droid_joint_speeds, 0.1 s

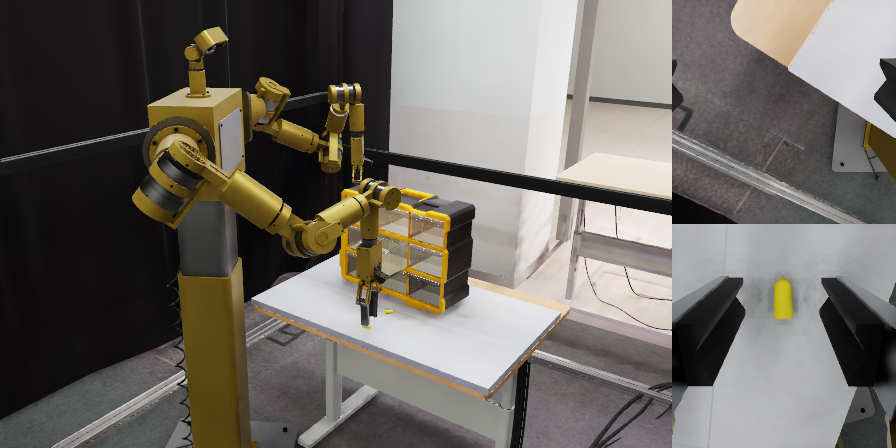R joints -40 90 59 -59 22 104 63, 435 -112 37, 1 1 -100, -36 -93 -1, 40. L joints 33 49 -64 -115 -77 134 -70, 359 482 197, 4 -2 -100, 3 -100 2, 91. Camera 518 -1773 921, -10 93 -34, 99 11 0

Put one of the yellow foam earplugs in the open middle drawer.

[-0.07, 0.00, -0.01, 0.10, -0.04, -0.17, -0.04, 0.56, 0.00, 0.00, 0.00, 0.00, 0.00, 0.00, 0.00, 0.00]
